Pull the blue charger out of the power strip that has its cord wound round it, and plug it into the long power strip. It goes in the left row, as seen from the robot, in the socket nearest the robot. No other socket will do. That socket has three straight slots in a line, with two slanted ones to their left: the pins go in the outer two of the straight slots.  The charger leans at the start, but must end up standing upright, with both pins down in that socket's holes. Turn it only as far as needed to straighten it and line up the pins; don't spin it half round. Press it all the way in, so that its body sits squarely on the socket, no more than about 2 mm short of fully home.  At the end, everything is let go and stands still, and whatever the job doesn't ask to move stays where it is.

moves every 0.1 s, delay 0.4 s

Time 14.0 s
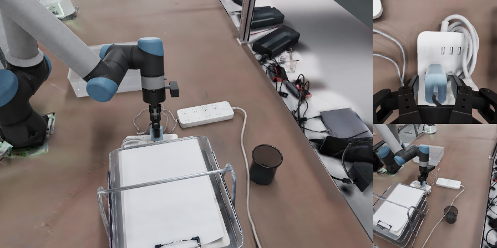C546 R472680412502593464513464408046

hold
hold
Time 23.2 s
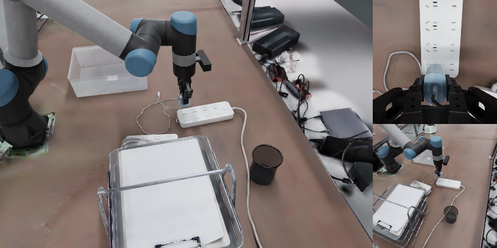C546 R495669444500600500529500404026

hold
hold
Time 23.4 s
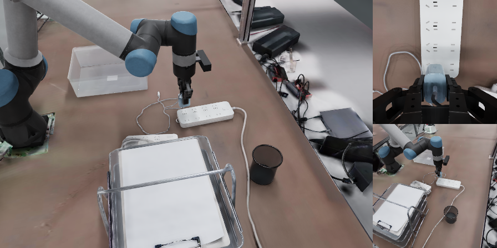C546 R495669444500600500529500404026

hold
hold
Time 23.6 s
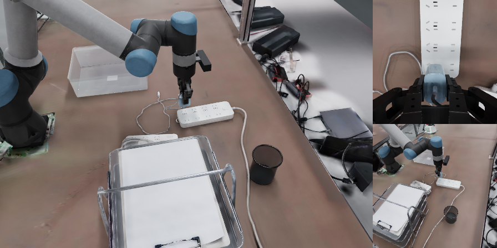C546 R495669444500600500529500404026

hold
hold
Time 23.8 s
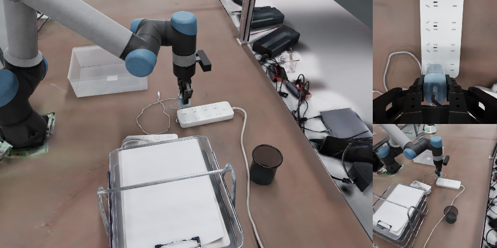C546 R495669444500600500529500404026

hold
hold
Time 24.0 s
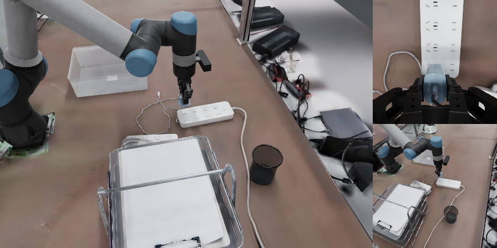C546 R495669444500600500529500404026

R500507500
R500513499
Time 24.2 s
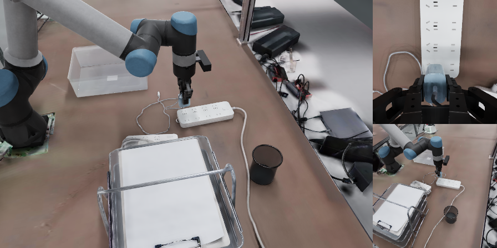C546 R495669444500600500529500404026

R499518499
R499518499
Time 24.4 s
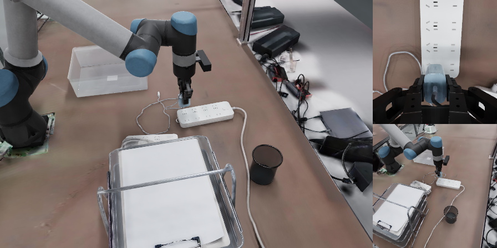C546 R495669444500600500529500404026

R498515500
R498512500
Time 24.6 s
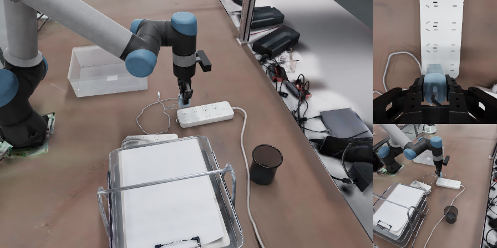C546 R495671444500600500529500404026

R498506499
R498504499
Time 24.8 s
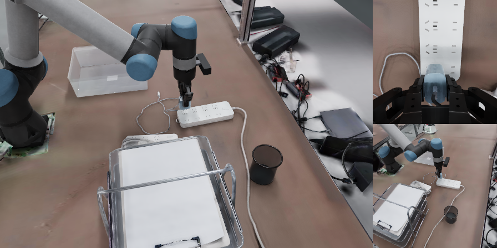C546 R495674444500600500529500404026

R498501499
R499501500
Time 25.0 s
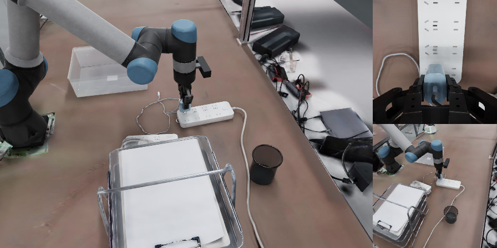C546 R495676444500600500529500404026

hold
hold
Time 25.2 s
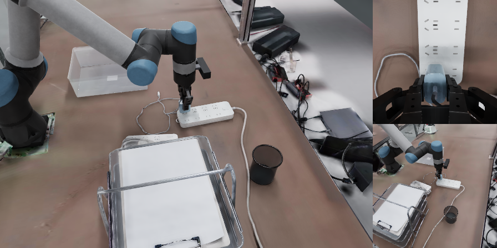C546 R495676444500600500529500404026

hold
hold
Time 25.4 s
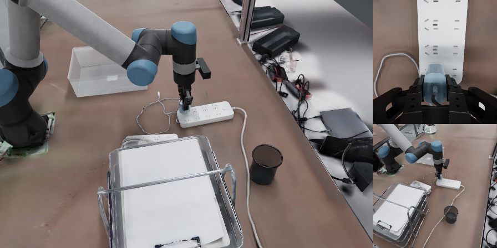C546 R495676444500600500529500404026

hold
hold
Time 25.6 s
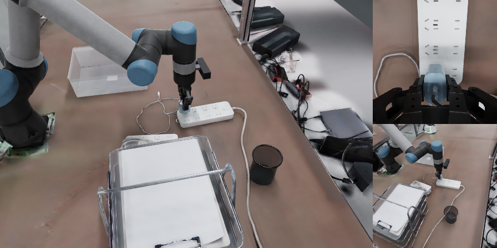C546 R495677444500600500529500404026

hold
hold
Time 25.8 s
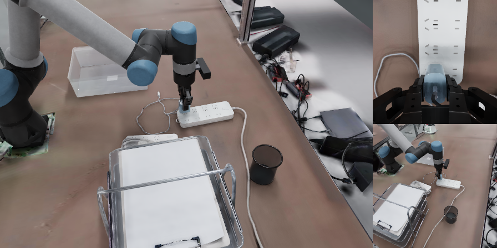C546 R495677444500600500529500404026

hold
hold
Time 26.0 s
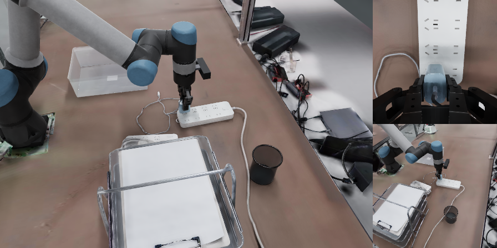C546 R495677444500600500529500404026

hold
hold
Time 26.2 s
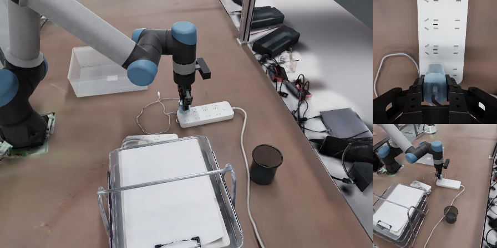C546 R495677444500600500529500404026

hold
hold
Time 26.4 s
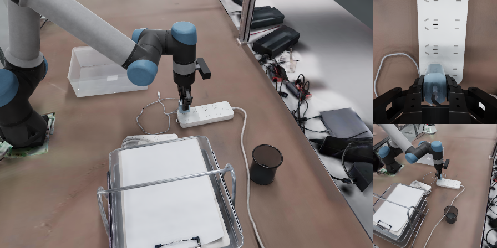C546 R495677444500600500529500404026

hold
hold
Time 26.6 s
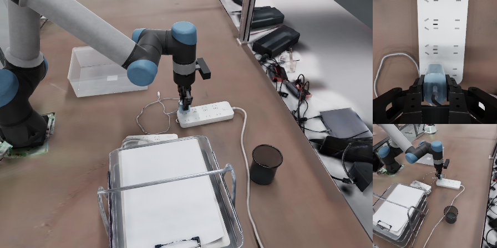C546 R495677444500600500529500404026

hold
R500500499
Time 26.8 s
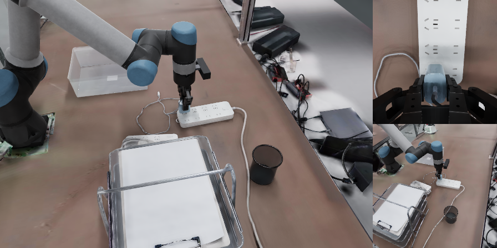C546 R495677444500600500529500404026

hold
R500501499
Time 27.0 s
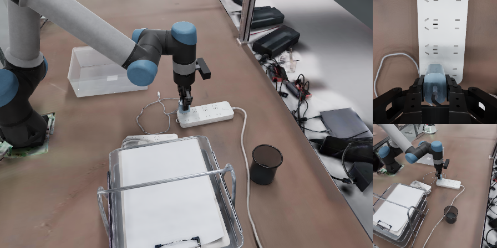C546 R495677444500600500529500404026

hold
R500502500
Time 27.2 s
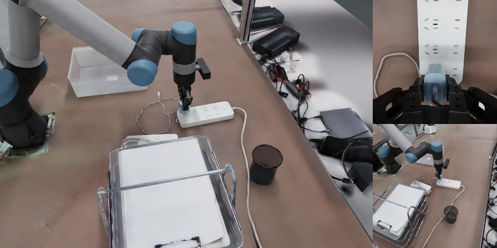C546 R495677444500600500529500404026

R500502500
R500503500
R500503500
R500504500
R500505500
R500507500
R499508500
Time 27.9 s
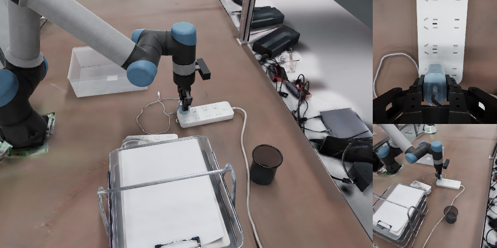C546 R495677444500600500529500404026

R499508500
R499508500
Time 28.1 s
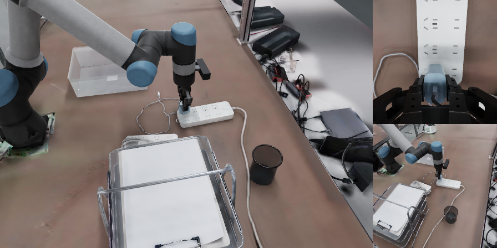C546 R495677444500600500529500404026

R500507500
R500507500
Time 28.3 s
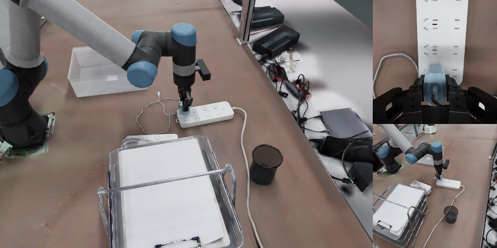C546 R495678444500600500529500404026

R500506500
R500505500
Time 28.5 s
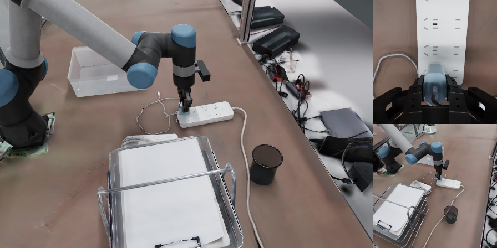C546 R495679444500600500529500404026

R500503500
R500503500
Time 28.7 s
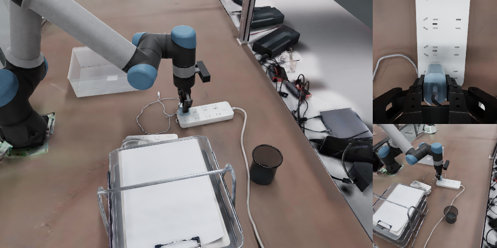C546 R495680444500600500529500404026

R500502500
hold
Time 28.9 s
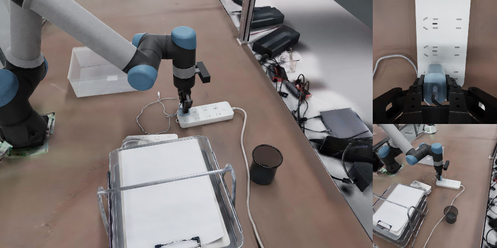C546 R495680444500600500529500404026

hold
hold
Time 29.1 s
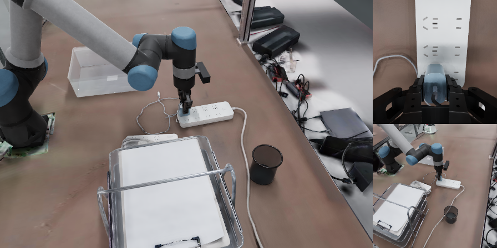C546 R495681444500600500529500404026

hold
hold
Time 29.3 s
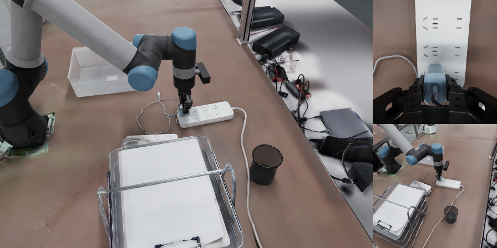C546 R495681444500600500529500404026

hold
hold
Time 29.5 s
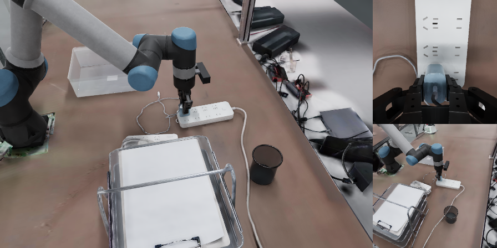C546 R495681444500600500529500404026

hold
hold
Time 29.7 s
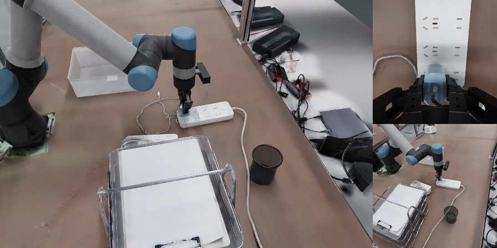C546 R495681444500600500529500404026

hold
hold
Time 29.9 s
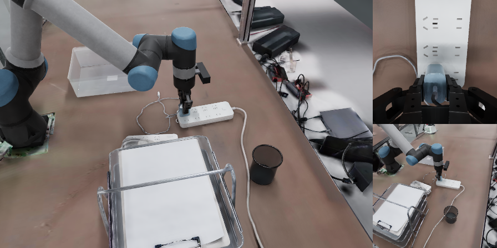C546 R495681444500600500529500404026

hold
hold
